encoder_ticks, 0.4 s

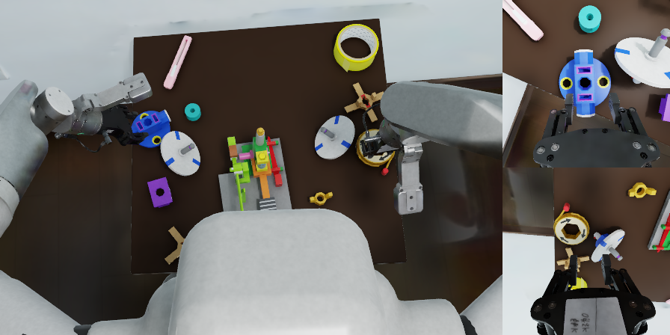R joints 96 51 -128 -107 -37 -31 47, 360 -226 193, 9 -1 -100, -15 99 -2, 29. L joints -42 45 69 -63 -24 15 -44, 465 248 80, 23 -45 -86, -90 -44 -1, 43. Camera 10 23 1291, 28 -1 -96, -3 -100 0
3137,2630,596,835,1626,1693,2586,29,1574,2561,2833,1336,1773,2219,1549,43

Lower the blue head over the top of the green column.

3137,2630,596,835,1626,1693,2586,30,1566,2553,2833,1347,1773,2229,1549,42
